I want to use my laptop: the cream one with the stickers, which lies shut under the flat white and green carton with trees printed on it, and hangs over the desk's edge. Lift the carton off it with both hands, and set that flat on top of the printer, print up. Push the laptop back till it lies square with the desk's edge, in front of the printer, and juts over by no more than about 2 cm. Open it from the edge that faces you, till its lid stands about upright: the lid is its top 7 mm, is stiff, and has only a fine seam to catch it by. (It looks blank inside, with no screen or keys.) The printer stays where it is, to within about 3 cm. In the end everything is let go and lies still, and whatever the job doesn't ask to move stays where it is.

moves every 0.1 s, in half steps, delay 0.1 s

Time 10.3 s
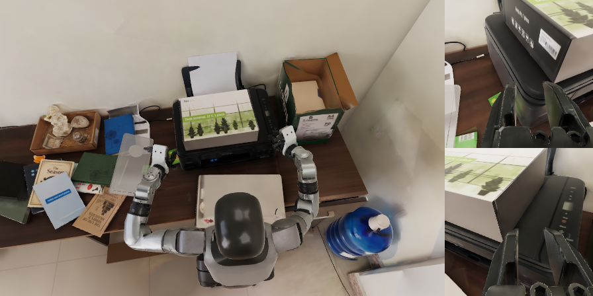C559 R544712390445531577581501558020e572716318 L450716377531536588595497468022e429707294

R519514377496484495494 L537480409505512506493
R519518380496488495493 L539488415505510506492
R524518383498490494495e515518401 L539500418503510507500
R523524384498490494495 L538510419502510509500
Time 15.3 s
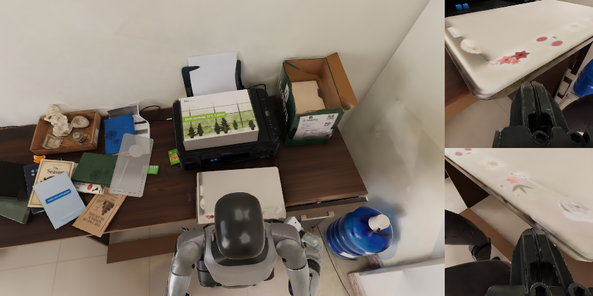C559 R548764325431543558565502576000e560724263 L483763320558525578580500441000e460721252

R498482555507500497500 L507490528507498499500
R497482557507500497500 L504488527507498499500
R495482555507500497500 L504488530506498498500
R494480556507500497500 L501488533506498498500
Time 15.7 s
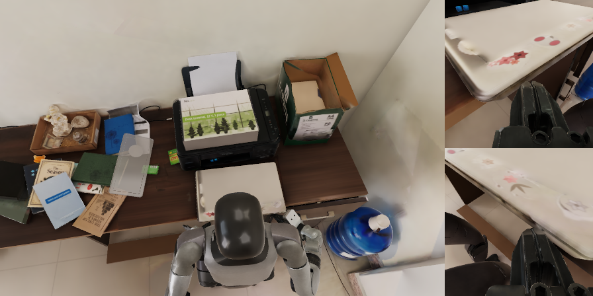C559 R549764331432547557565502576000e562725266 L484763323557524578580500441000e460723253

R492480550510500497500 L499488534506496498500
R491480546512498498500 L496486534506496498500e506514511
R490478542512498498500 L493484533506496498500
R490478542512498498500 L492484535507496499500
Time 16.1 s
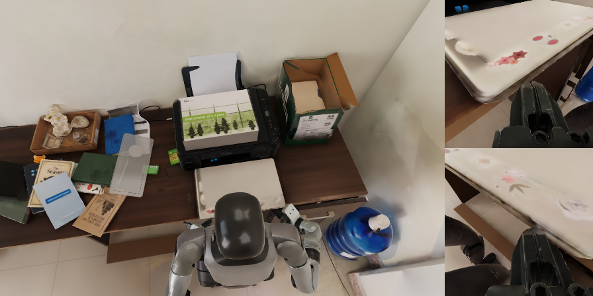C559 R549764335433549556565502576000e563726268 L485763325558525578580499440000e460724255

R489478537513500500500 L491484530507496499500
R489478532513500500500 L492484525509494498500
R490480526513498500500 L491484520509494498500
R490480526514498502500 L491484520509494498500
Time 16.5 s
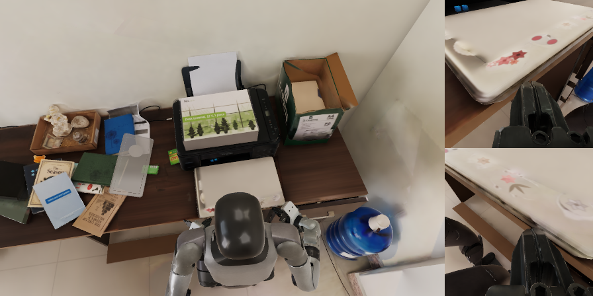C559 R548764336434550556565502576000e563726269 L485763326558525577580499440000e460725255

R490478526514498502500 L491486520509494498500
R490478526514498502500 L491486520509494498500
R490478526512498503500 L491486520507494499500
R490478526514498502500 L491484520507494499500
